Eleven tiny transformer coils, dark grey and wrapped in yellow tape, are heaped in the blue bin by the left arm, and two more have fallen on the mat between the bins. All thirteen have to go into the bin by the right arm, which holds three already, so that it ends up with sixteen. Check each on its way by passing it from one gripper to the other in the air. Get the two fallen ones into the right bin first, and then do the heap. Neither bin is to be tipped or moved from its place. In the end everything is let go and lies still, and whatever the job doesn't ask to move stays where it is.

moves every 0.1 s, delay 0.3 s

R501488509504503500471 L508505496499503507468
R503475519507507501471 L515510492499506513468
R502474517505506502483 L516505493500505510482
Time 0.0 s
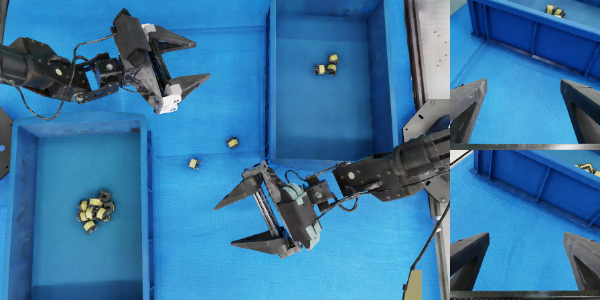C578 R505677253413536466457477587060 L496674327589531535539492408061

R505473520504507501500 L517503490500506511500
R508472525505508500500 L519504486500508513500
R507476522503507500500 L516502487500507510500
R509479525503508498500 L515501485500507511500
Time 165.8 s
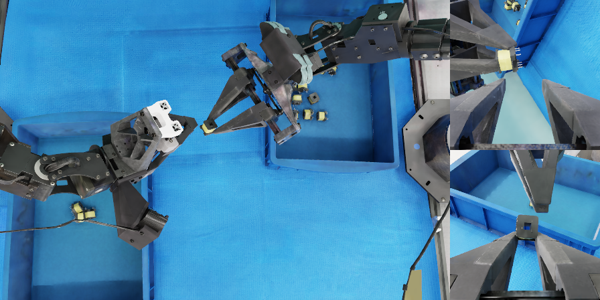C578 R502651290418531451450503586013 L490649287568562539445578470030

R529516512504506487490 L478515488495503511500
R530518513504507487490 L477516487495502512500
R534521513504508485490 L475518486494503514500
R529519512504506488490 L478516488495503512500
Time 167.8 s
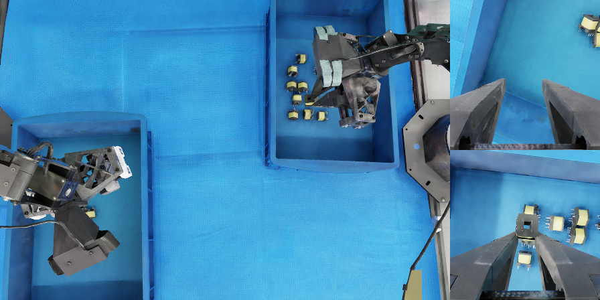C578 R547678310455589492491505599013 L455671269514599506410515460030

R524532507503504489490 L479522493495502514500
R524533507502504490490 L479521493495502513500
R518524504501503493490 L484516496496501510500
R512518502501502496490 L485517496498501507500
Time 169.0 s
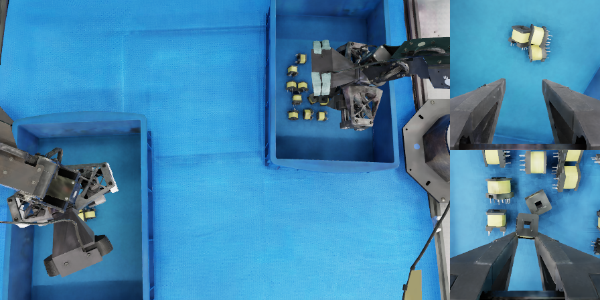C578 R557694315471596501501499600013 L443684264492600495408491462030

R507509498 L490511497500501503500
R507507498 L492509498500502503500
R506506498 L492508498500502503500
R506505498 L492507499500501503500
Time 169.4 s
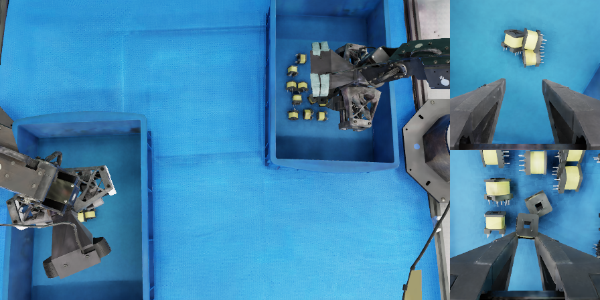C578 R557695315471596501501499600013 L441686263491599494408490461030

R506505498 L492507499500501503500
R505504498 L492507499500501503500
R504503499 L495505499
R502502500 L497503499
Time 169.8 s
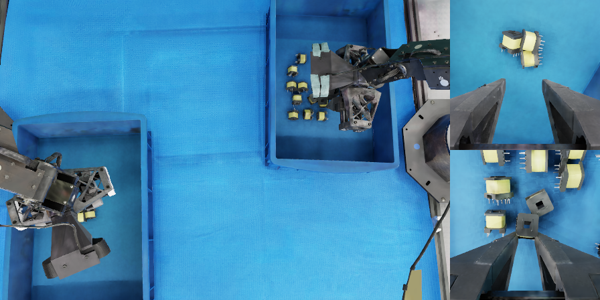C578 R558696314472596501501500600013 L441687263490599494408489461030

L498502500
hold
hold
hold
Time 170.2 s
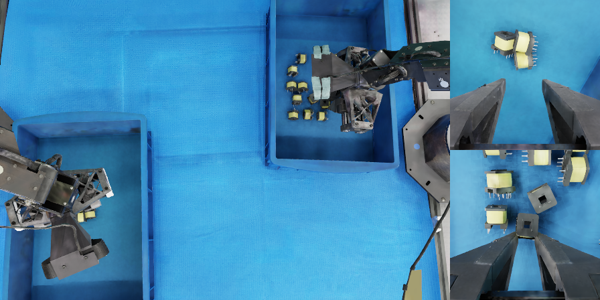C578 R559697314473596501501500600013 L439688263489599495408487462030

R500500500500500500514 L500502499500498500500
R500500500500500500511 L499505498500497500500
R500500500500500500508 L498507497500495500500
L499506498500496500500
L500506499
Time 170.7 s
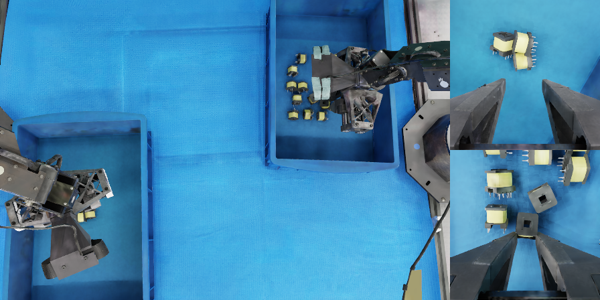C578 R559697314473596501500499600023 L439689263489599494409487461030

L500507500
L500508500
L500506500
R499497500 L500506500
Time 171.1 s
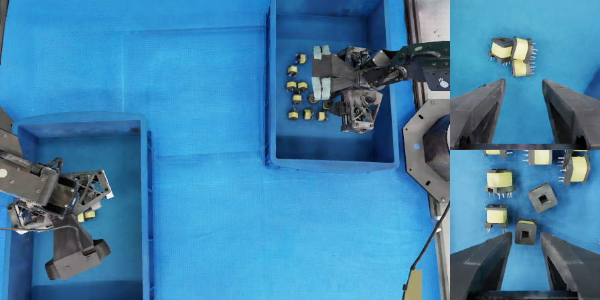C578 R559697314473596501500499600023 L439692262489599494410487459030

R500495500 L500507500
R500493500 L500508500
R498493502 L499505500
R497492502 L499506500
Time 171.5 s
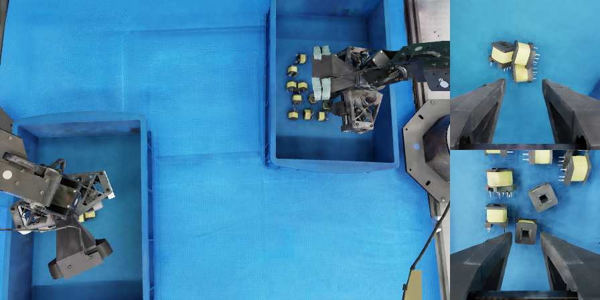C578 R559697314473596500500500600023 L439694262489599494410487459030

R497491502 L500507500
R496490502 L500508500
R495491503 L500506501
R494493503 L500503501
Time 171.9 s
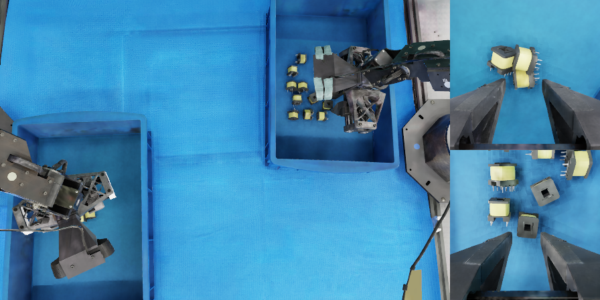C578 R560696313474597500500500600023 L439696262489599494410487458030

R494494503
R494495503
R494494503
R494495503
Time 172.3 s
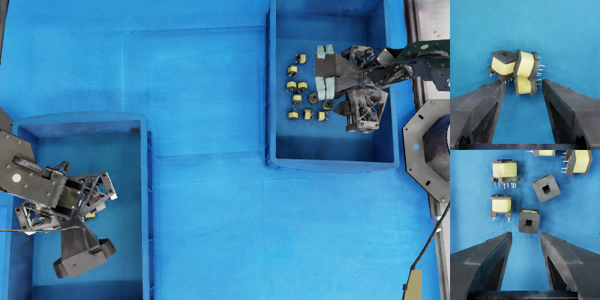C578 R560695313474597500500500600023 L439697262489599494410487458030

R495496502
R497498501
R498499501
hold
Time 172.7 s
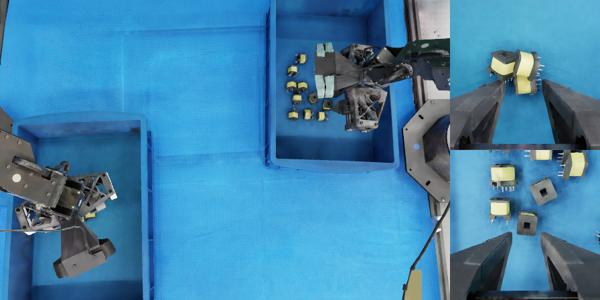C578 R559694314473596500500500600023 L439697262489599494410487458030

hold
hold
hold
L500500500500500500470
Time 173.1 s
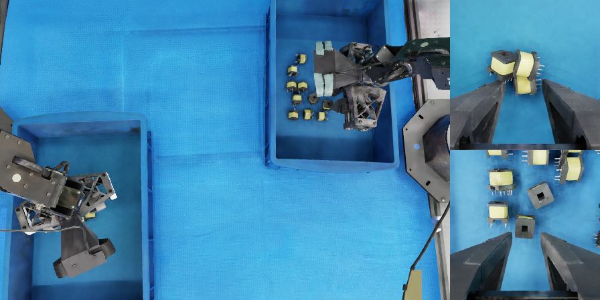C578 R559693314473596501500499600023 L439698262489599494410487458030

L500499499500500500470
L500499499500500500484
L499500500500500500486
L500500500500499500486
L500499500500500500486
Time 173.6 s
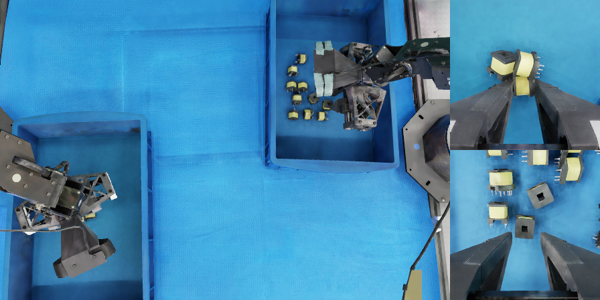C578 R559693314473596501500499600023 L439698262489599494410487458015

R491487496498498505508 L504486502501499498490
R481474493497495510508 L508473504503499495490
R472470492497493515505 L519463506505499488490
R469472491496493518500 L527461508508499482490
R468476490495494518500 L533463510509500479490
R468477491495494518500 L535466511509500479490
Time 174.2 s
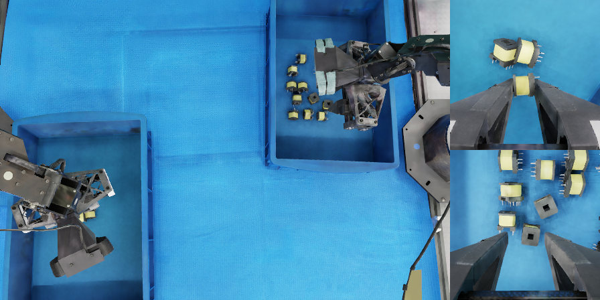C578 R552686311461592495492502600030 L441690265496600499410496456015

R478484493496496512500 L527476508506500485490
R477485493495497512500 L529477508506500485490
R473483492495495514500 L534475509507499482490
R478487494496496511500 L528479506505500485490
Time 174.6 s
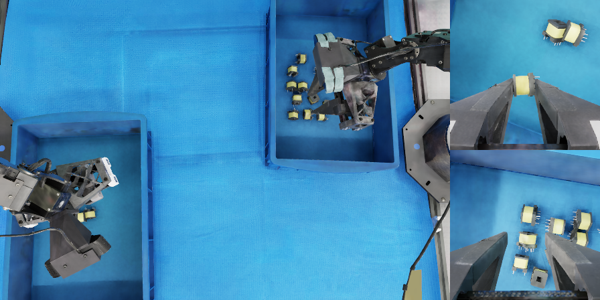C578 R543680308447584487484504599030 L449681269513599509411516456015

R477486494495496512500 L531478507505500484490
R474483491495495514500 L536476509507499482490
R479486493496496511500 L530480506506500485490
R477485493495496512500 L531479508506500485490
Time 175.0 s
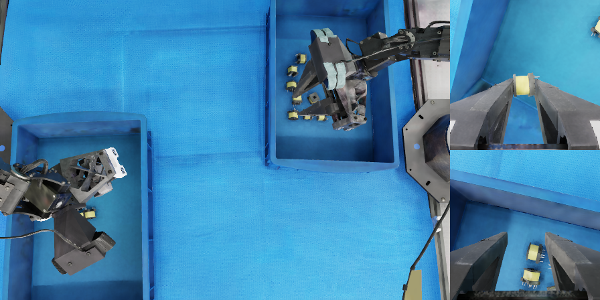C578 R534674305435573479475505597030 L458675274530593519417535457015

R473483490495494514500 L535478510507500483490
R478485492496495511500 L530482507505500486490
R477484491495495512500 L532482509506500485490
R474481489495493515500 L537480513508499482490
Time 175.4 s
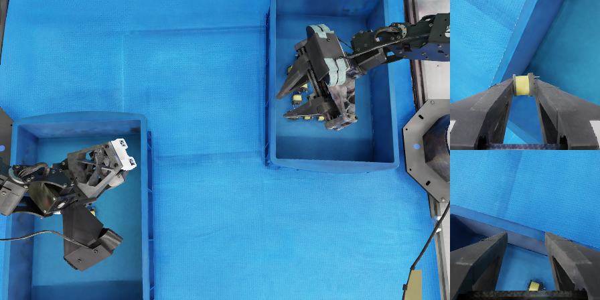C578 R526670303427562472468505595030 L467670277545585527424552461015

R479485490496495512500 L531483510506499486490
R478482490495494512500 L532481511507500485490
R475479488495493514500 L536478514507499483490
R479481489496494512500 L530482511506499486490
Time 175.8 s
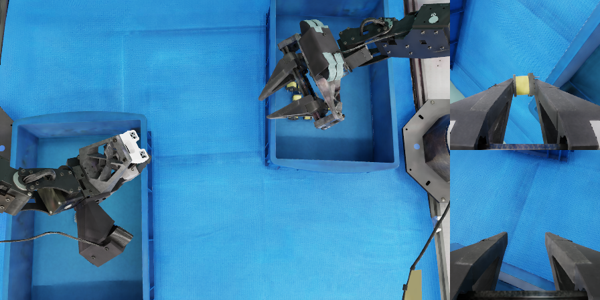C578 R519665301421550465461504592030 L476665281558574534434567465015

R479480489496494513500 L531480512507499485490
R478478489496493514500 L533479512507499484490
R481480490496493512500 L529480510506499486490
R480470489497495509500 L532470513504499491490
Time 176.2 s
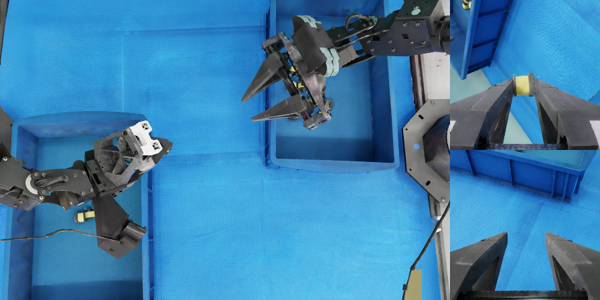C578 R513660298418539458455502589030 L484661285567563539445578470015

R478460488498496507500 L538459515503500494490
R484468489498497505500 L529466513501499495490
R493480493499498504500 L516482508499498496490
R498489496 L508491501499499497490
